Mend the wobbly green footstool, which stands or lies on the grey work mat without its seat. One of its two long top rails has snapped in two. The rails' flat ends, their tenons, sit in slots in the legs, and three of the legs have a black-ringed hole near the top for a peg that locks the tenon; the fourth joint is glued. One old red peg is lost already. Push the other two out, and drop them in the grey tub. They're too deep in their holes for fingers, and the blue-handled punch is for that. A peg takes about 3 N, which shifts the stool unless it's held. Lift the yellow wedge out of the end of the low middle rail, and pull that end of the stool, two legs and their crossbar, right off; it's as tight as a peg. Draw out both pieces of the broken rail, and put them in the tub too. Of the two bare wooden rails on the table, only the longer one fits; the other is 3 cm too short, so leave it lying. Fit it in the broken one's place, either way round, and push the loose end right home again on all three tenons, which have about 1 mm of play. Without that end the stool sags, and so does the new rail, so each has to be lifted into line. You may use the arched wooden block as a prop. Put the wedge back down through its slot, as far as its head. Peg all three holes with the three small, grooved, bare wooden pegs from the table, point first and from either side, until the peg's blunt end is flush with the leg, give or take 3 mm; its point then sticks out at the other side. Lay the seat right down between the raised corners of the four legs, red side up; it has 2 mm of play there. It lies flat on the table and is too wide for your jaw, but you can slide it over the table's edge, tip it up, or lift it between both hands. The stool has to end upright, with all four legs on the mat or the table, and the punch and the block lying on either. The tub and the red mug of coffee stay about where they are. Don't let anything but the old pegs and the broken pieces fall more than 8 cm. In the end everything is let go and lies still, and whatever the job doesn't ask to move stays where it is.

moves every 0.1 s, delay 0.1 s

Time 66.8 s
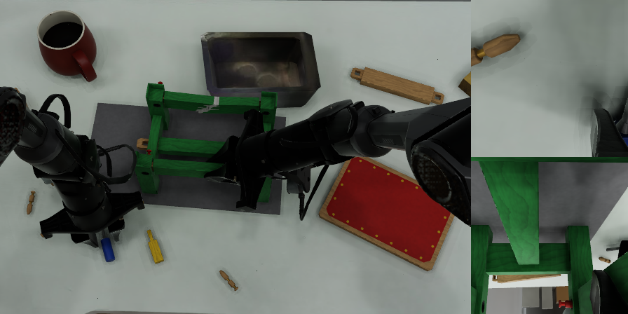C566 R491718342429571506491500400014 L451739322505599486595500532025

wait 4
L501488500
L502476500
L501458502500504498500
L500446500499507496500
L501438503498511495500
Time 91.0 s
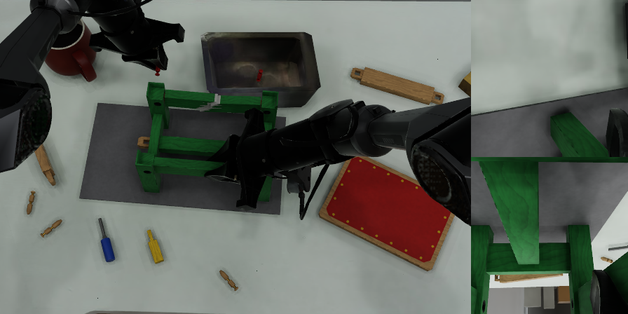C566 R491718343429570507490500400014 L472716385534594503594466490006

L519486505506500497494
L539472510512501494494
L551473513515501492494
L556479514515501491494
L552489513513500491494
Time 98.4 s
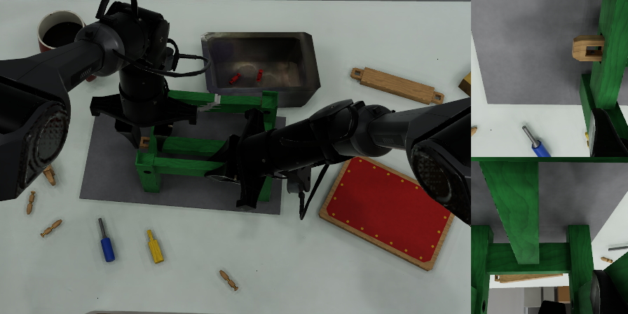C566 R491718343429571507490500400014 L468718352497598483600501491027

L498515502
L498514503
L499513502
L499512503
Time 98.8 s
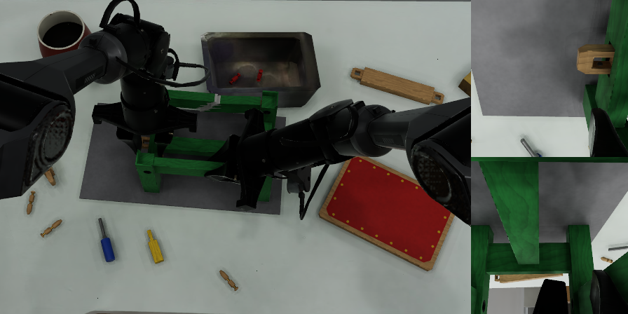C566 R491718343429571507490500400014 L468723351497598483600501491027

L499509503
L499508503
L498508502
L498508502
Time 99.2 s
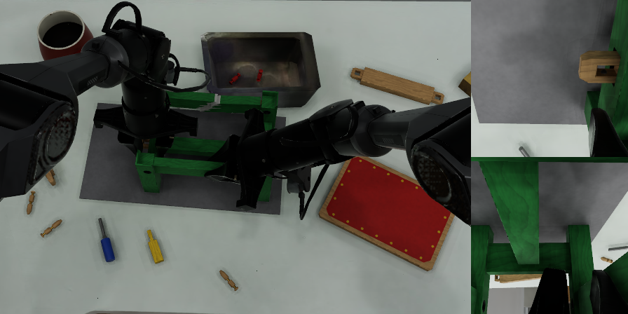C566 R491718343429571507490500400014 L468726351497599483600501491027

L498507503
L499504503
L499503503
L499502504501499499472
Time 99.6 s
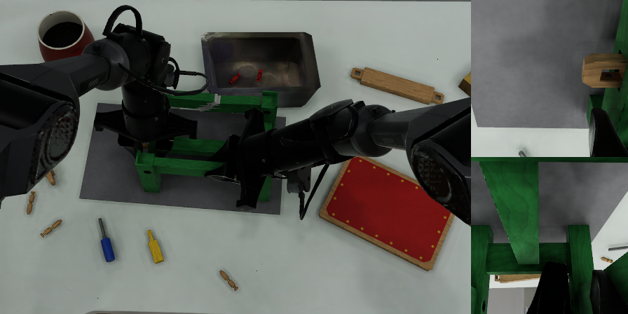C566 R491718343429571507490500400014 L468727351497598483600501491027

L499502504501499499472
L499502503501499499486
L499501503501499499487
L499501502501499499486
L499501502
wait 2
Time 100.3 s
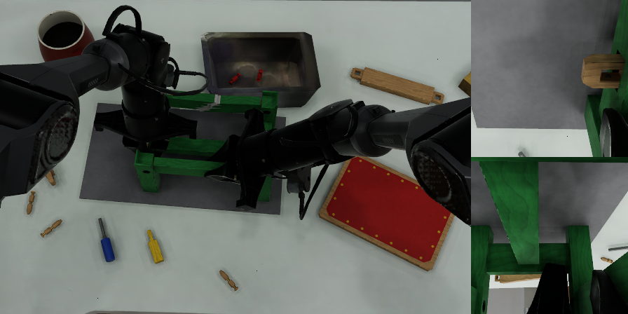C566 R491718343430571507490500400014 L468727351498599483600501491014

hold
hold
R502502501500501499490 L495500501
R505504503500502498490 L492500500499500501490
R507506504500503497490 L489500499
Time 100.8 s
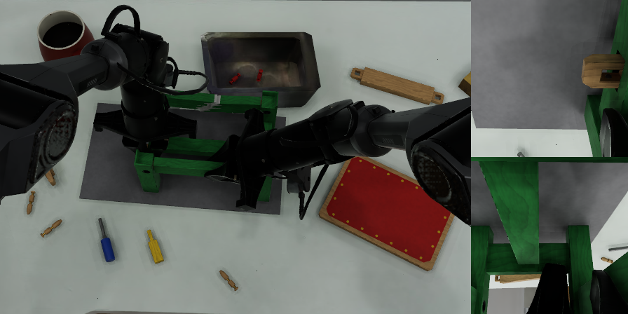C566 R491718343430571507490500400014 L468727351498599483600500492014

R510508505500503496490 L485499499498500501490
R510508506500503496490 L479499499
R510508505500504496490 L475499499498498501490
R510508505500503496490 L470499500498497502490
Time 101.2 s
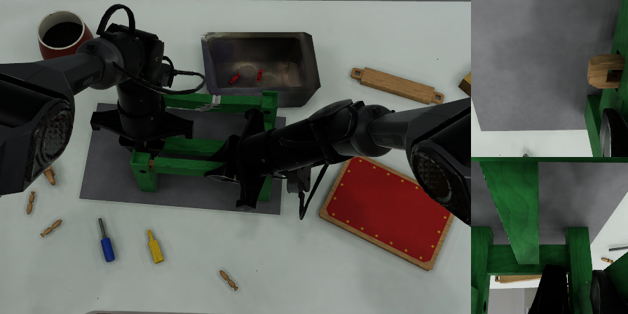C566 R491718343430571507490500400014 L466727351499598482599499490014

R510508505500503496490 L470499500498498502490
R509507504500503496490 L472497500
R508507503500503497490 L473495500500502502490
R505505502500502498490 L477489499500504501490
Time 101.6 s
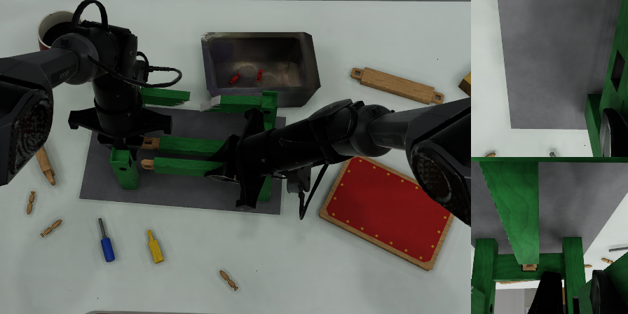C566 R491719343430571507490500400014 L458727352500598482600499494014

R503504501 L480483499500506501490
R504504501 L488484500500506501490
R502503500500501499490 L492480502500506500490
R502502500 L496477502501506500490
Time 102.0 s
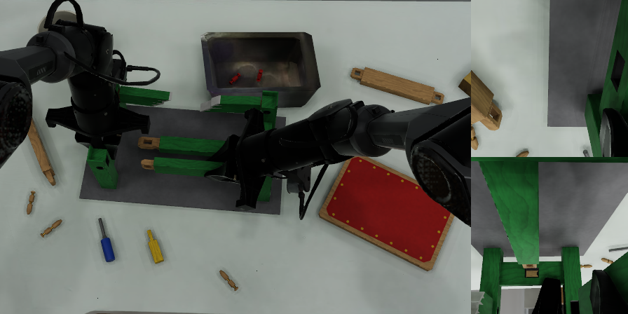C566 R491719343430571507490500400014 L451726352499598482600500491014

R501502499500500499490 L495476501500506500490
R501502499 L497479501500505500490
R501502500 L498481500500504500490
R501501500 L498482500500504500490
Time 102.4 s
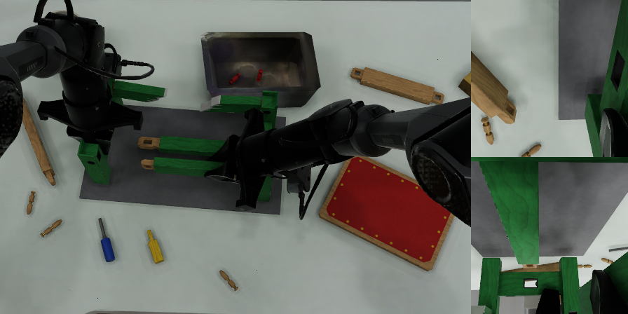C566 R491719343430571507490500400014 L449723353499598482599499488014

R500500500500500500490 L498481501500504500490
R500500499 L497480500500504500490
R499500499 L497480500500504500490
L499482501501504500490
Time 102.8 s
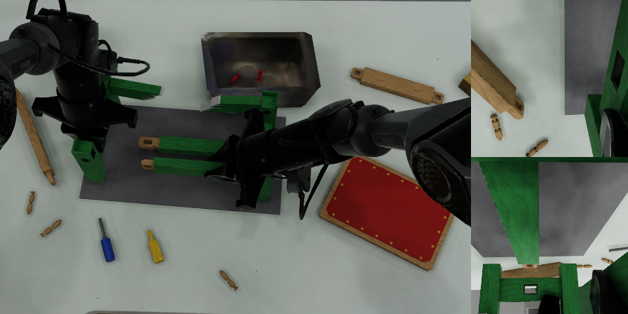C566 R491719343430571507490500400014 L447721353499598482599499485014

L501485500500503500490
L502487499
L503487499
L503487499
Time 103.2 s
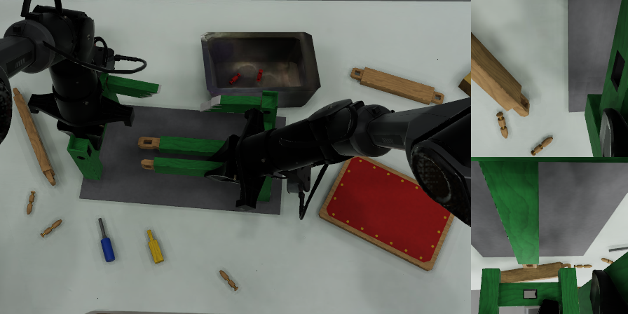C566 R491719343430571507490500400014 L446720353499598483599499484014

L503488500
L503490500
L503493501
L503496501
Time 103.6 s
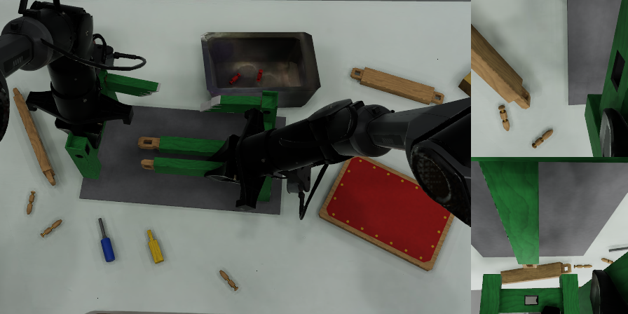C566 R491719343430571507490500400014 L446718353498598482599499484014

L502498501
L501499502
L500499502
hold
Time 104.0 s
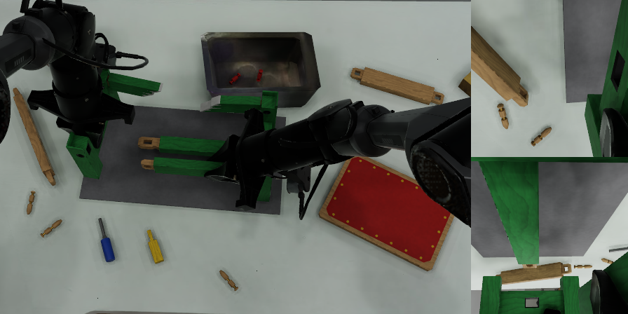C566 R491719343430571507490500400014 L447717353498598482598499483014

hold
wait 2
R497502500500499496490
R496504500499500493490
R494506501499500491490
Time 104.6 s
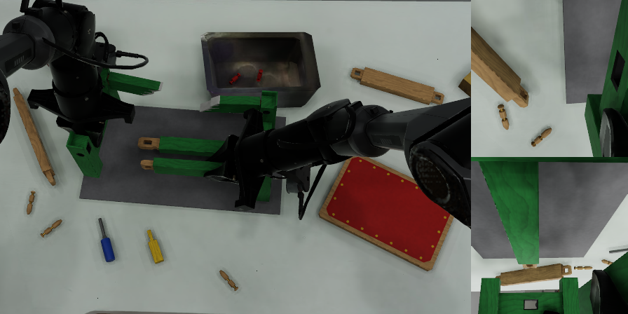C566 R490719343432573507490501400014 L447717353498598482598499483014

R495505501499501492490
R495505502499501493490
R495505502498501493490
R496504502498500494490
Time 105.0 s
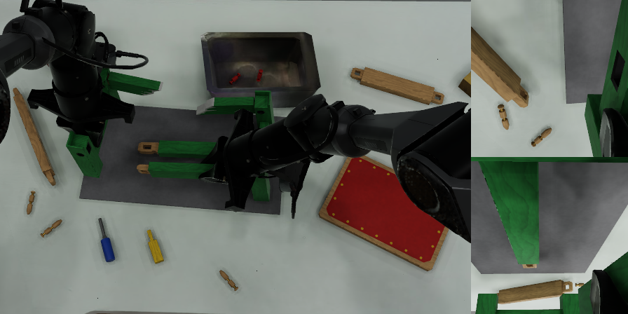C566 R489721343439579507490501401014 L447717353498598482598499483014

R497504501499500495490
R498502500499500498520
R499501500499500499520
R499500501499500500516
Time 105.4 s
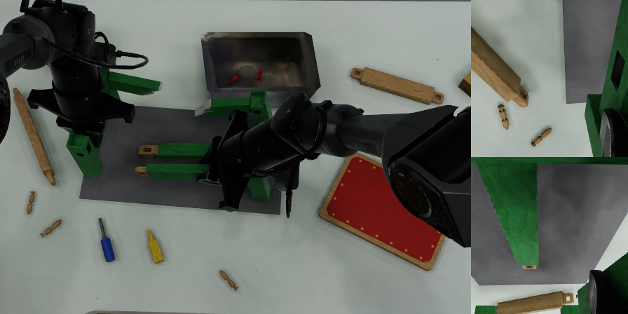C566 R488722342443582506490501400024 L447717353498598482598499483014

R499497503
R499497503
R499497503
R499497502
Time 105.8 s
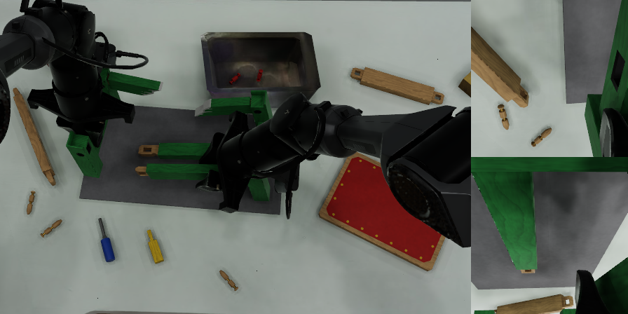C566 R488723342444582506490500401033 L447717353498598482598499483014

R499497502
R499498502
R499497502
R499498501
